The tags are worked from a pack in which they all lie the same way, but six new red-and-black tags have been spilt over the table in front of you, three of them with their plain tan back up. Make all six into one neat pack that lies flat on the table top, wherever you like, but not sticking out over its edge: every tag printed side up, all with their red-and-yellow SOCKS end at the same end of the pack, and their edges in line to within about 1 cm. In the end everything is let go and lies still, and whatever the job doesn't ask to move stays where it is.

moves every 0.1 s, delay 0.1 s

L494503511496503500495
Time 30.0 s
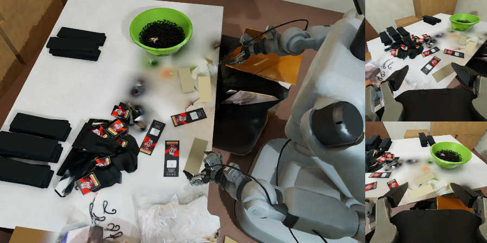C559 R549743479424559528533499594101e698703473 L511741349442558558571501570100e640698279

L487506522492506499495
L484507532491508500493
L483511533491509500493e437508472
L486513530492509499493e436502473
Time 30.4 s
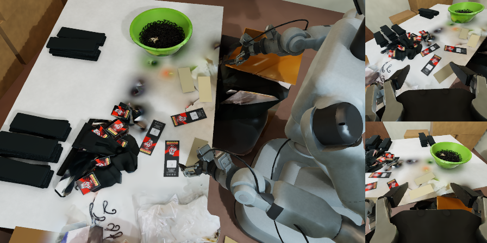C559 R549743479424559528533499594101e698703473 L506744357447565555576508564094e625701272

L486517527491509499493
L485518529490509499493
L488518525490509498494e403455469
L489520523490510498500
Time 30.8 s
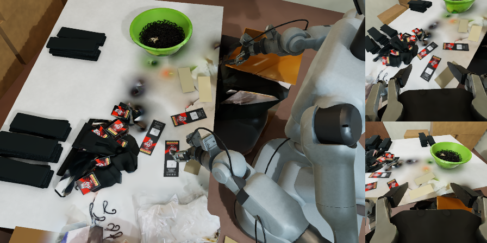C559 R549743479424559528533499594101e698703473 L500750369455572552583514554085e593694260

L485521524490510499500
L485518521491508499500e424470509
L485517521491509499500e429472517
L484519523490511499500
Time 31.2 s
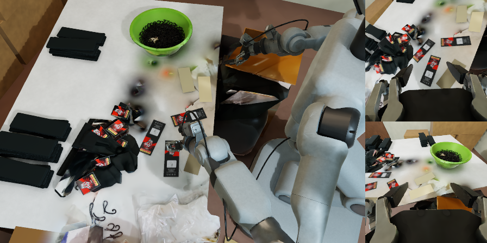C559 R549743479424559528533499594101e698703473 L495758379464580548590517539083e558681261

L484516520491509499500
L482518522490510498500e442479533
L479521524489512498500e438475541
L480519521490511498500e447479539
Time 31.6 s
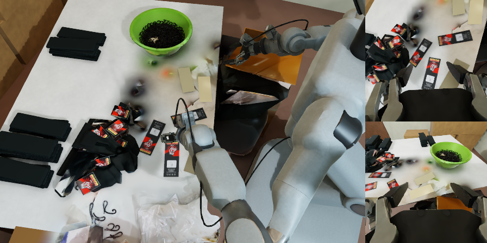C559 R549743479424559528533499594101e698703473 L492764387471585544594518528083e540675270

L476519522489513499500e449479545
L474519522489513499500
L480514516493509499500
L482515515493509498500
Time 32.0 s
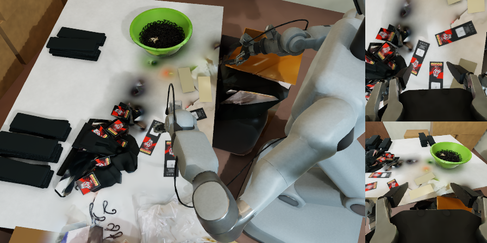C559 R549743479424559528533499594101e698703473 L485771397481591537598517509083e522669287

L483520519492511497500
L484513517495508498500e478491537
L483514515494508498500e479487540
L483519516492511497500
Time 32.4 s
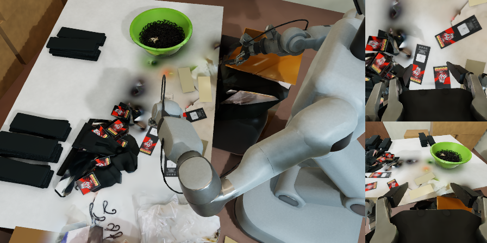C559 R549743479424559528533499594101e698703473 L481777404490594532599512494083e514668301

L485514515495509498500
L485513509496507498500
L488513509495507498500e491494536
L488512511496507498500e491494537
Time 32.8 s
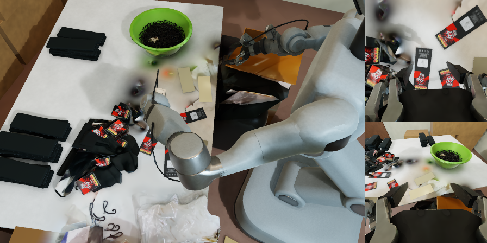C559 R549743479424559528533499594101e698703473 L477784411500597525597506478083e508667318

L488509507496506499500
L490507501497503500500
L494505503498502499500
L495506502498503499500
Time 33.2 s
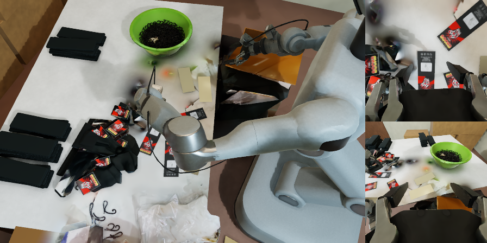C559 R549743479424559528533499594101e698703473 L474787414503598522596504471083e506666327

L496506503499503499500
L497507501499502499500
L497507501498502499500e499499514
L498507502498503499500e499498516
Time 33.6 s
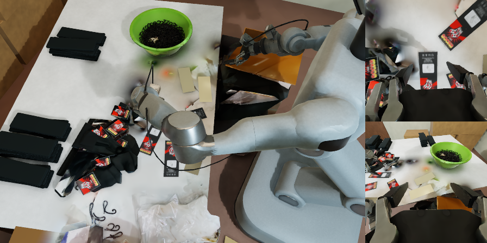C559 R549743479424559528533499594101e698703473 L473789415505598520595502468083e506667332

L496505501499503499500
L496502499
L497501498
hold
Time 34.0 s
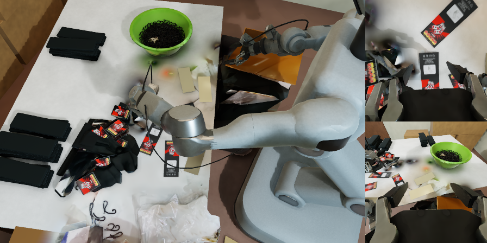C559 R549743479424559528533499594101e698703473 L472790416507598519594500465083e506667336

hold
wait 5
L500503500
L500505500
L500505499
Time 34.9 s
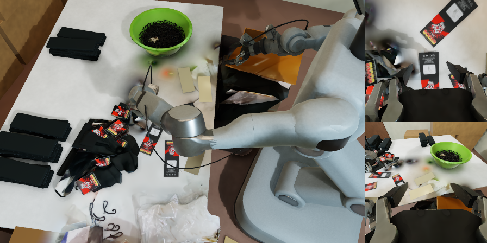C559 R549743479424559528533499594101e698703473 L472791416507598519594500465083e506667336

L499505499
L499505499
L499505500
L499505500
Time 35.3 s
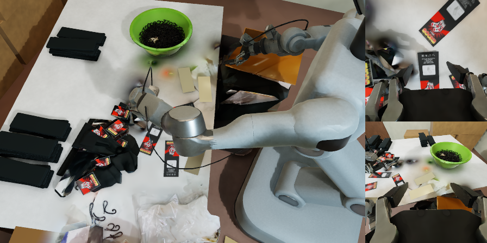C559 R549743479424559528533499594101e698703473 L473793415508598519594500465083e506668337

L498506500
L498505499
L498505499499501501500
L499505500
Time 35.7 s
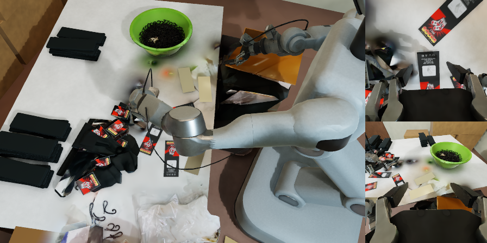C559 R549743479424559528533499594101e698703473 L472795415507598518593500464083e506670338

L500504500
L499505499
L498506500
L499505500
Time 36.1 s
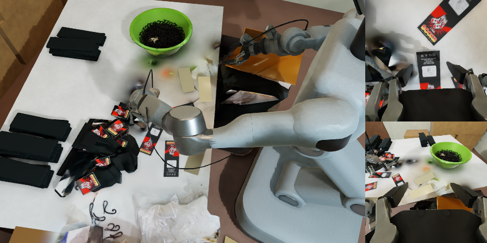C559 R549743479424559528533499594101e698703473 L473797415507598518593500464083e506670339

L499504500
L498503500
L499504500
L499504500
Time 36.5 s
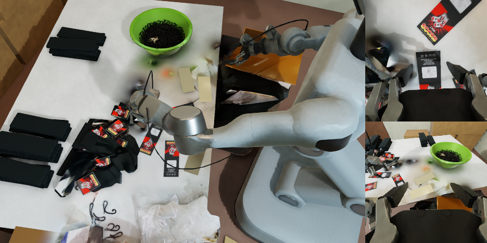C559 R549743479424559528533499594101e698703473 L473798415507598518593500464083e507672340

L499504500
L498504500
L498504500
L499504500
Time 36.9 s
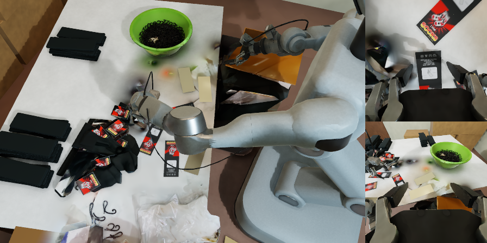C559 R549743479424559528533499594101e698703473 L473800415507598518593500464083e507673340

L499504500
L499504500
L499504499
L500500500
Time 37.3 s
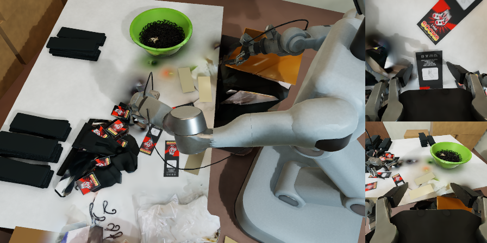C559 R549743479424559528533499594101e698703473 L472801416507598518593500464083e507673341

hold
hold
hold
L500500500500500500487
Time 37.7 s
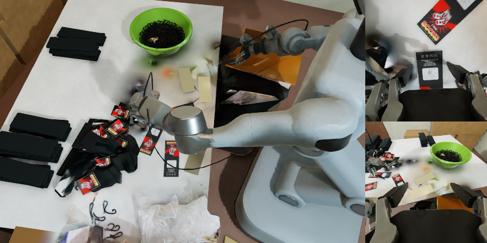C559 R549743479424559528533499594101e698703473 L472801415507598518593500464083e507673341

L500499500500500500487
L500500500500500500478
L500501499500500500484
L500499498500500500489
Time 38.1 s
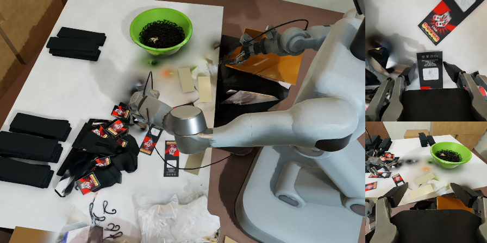C559 R549743479424559528533499594101e698703473 L472800416507598518593500464066e507673341

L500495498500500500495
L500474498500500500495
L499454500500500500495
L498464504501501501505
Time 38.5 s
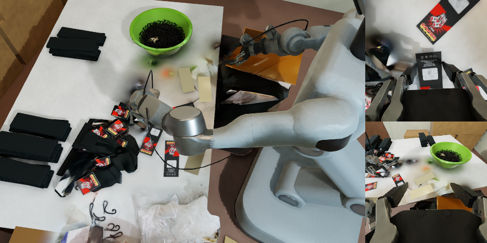C559 R549743479424559528533499594101e698703473 L473794414507598517593499464063e506670338

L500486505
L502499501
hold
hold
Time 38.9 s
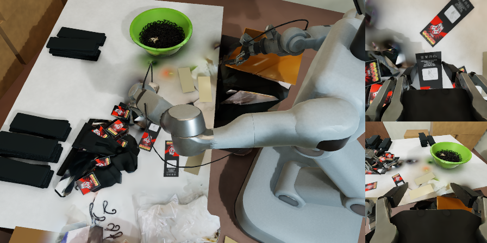C559 R549743479424559528533499594101e698703473 L472788415507598518593500463063e505665336

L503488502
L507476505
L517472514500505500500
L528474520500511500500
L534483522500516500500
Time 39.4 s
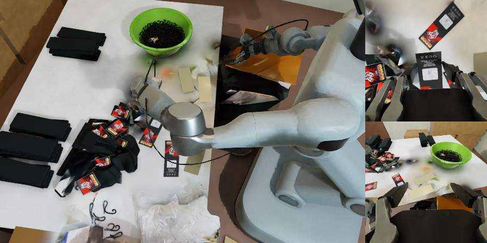C559 R549743479424559528533499594101e698703473 L477780418507598517591500460063e505660335

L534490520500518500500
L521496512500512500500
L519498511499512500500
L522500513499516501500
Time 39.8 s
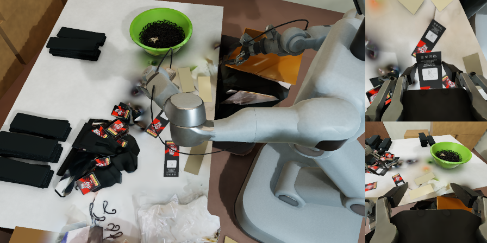C559 R549743479424559528533499594101e698703473 L488777424511598514580500440063e505657341

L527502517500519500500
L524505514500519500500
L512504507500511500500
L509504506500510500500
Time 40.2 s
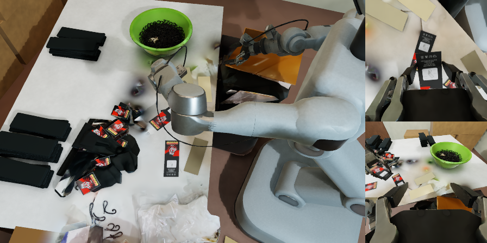C559 R549743479424559528533499594101e698703473 L497778430514598512564500423063e505657347

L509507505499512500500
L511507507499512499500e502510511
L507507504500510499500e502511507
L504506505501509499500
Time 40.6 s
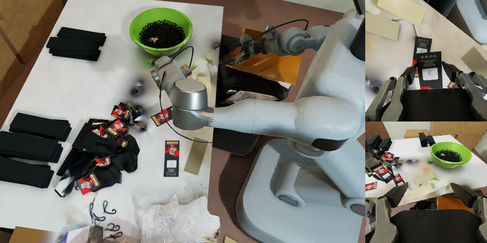C559 R549743479424559528533499594101e698703473 L501781432516598509551500414063e506658351

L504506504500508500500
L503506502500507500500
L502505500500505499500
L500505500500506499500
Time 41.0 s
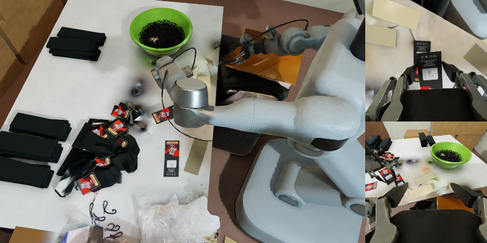C559 R549743479424559528533499594101e698703473 L503783433517598508541500409063e507660354

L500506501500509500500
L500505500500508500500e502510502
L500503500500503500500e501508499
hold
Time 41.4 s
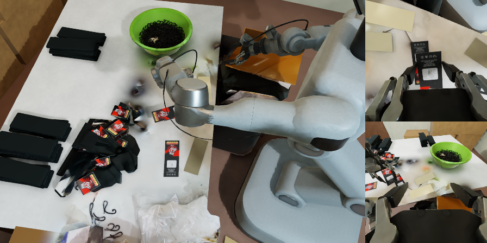C559 R549743479424559528533499594101e698703473 L503785433518598506531500405063e507662356

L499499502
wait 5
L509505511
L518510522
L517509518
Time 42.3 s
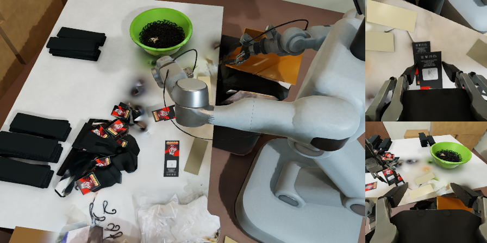C559 R549743479424559528533499594101e698703473 L504786436518598506532500405063e508664357

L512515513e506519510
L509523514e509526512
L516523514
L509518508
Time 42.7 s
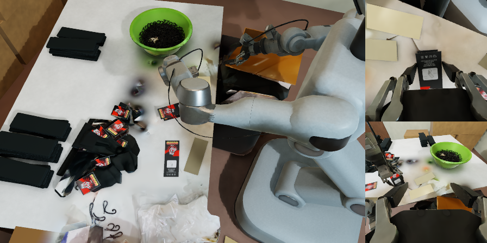C559 R549743479424559528533499594101e698703473 L511794443519598506531500405063e511671363

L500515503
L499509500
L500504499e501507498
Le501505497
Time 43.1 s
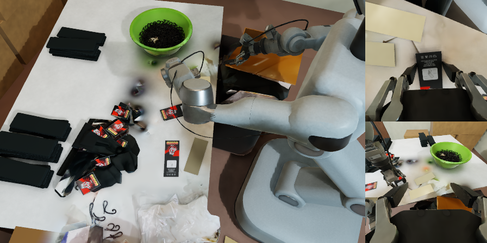C559 R549743479424559528533499594101e698703473 L511797444518598506531500405063e513675365

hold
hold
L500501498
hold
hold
